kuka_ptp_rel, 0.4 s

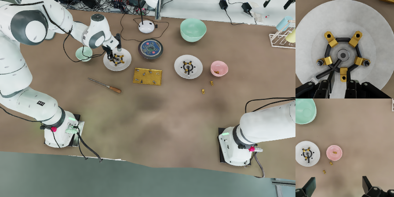R joints 5 -3 -7 -90 0 85 1, 521 -539 510, -2 0 -100, -3 -100 0, 88. L joints -14 21 -10 -131 7 153 48, 492 305 56, 1 -2 -100, -97 -23 -1, 26. Camera -230 -12 1044, 40 3 -92, 9 -100 1

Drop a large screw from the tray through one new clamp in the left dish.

L: PTP_REL {A1 -0.07, A2 -0.31, A3 0.02, A4 0.01, A5 -0.13, A6 -0.27, A7 0.05}
L: GRIP(25.0)
